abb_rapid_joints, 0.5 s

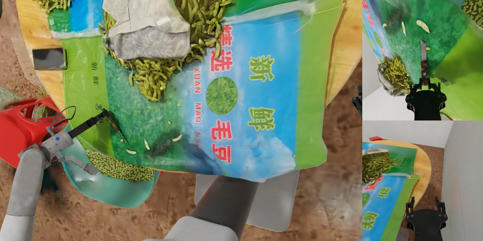R joints -3 15 22 -116 -14 54 50, 467 -339 151, 79 20 -57, 27 -96 3, 70. L joints 65 65 -40 -99 65 -46 0, 297 424 33, 46 -44 -77, -35 71 -61, 19. Camera 524 -177 850, -23 35 -91, 5 -93 -37
T_ROB_R: MoveAbsJ [-3.0,14.7,21.7,-115.5,-13.6,53.5,50.4], vmax, fine, tool0;
T_ROB_R: g_MoveTo 70.0;
T_ROB_L: MoveAbsJ [65.3,64.8,-39.7,-99.2,64.8,-45.5,0.2], vmax, fine, tool0;
T_ROB_L: g_MoveTo 19.0;

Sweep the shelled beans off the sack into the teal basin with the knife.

T_ROB_L: MoveAbsJ [69.2,57.2,-45.1,-98.4,68.6,-47.5,3.1], vmax, fine, tool0;
T_ROB_L: g_MoveTo 0.0;
